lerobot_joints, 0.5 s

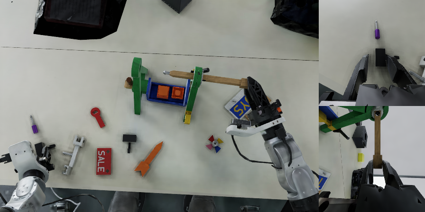R joints -20 -66 16 -13 -24 -3 1, 373 -161 192, 89 45 0, 0 0 100, 18. L joints 5 106 -62 -25 -109 -37 19, 191 353 16, 64 29 -72, 41 -91 0, 36. Camera 145 19 834, 24 2 -97, 10 -100 0
{"right_j1.pos": -20.4, "right_j2.pos": -65.7, "right_j3.pos": 16.2, "right_j4.pos": -13.4, "right_j5.pos": -24.3, "right_j6.pos": -2.9, "right_j7.pos": 0.7, "right_grip.pos": 22, "left_j1.pos": 5.0, "left_j2.pos": 106.4, "left_j3.pos": -61.5, "left_j4.pos": -25.3, "left_j5.pos": -109.1, "left_j6.pos": -36.6, "left_j7.pos": 19.1, "left_grip.pos": 44}

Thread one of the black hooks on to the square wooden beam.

{"right_j1.pos": -20.4, "right_j2.pos": -65.7, "right_j3.pos": 16.2, "right_j4.pos": -13.4, "right_j5.pos": -24.3, "right_j6.pos": -2.9, "right_j7.pos": 0.7, "right_grip.pos": 0, "left_j1.pos": 4.9, "left_j2.pos": 106.0, "left_j3.pos": -61.1, "left_j4.pos": -25.2, "left_j5.pos": -108.6, "left_j6.pos": -36.7, "left_j7.pos": 19.4, "left_grip.pos": 46}
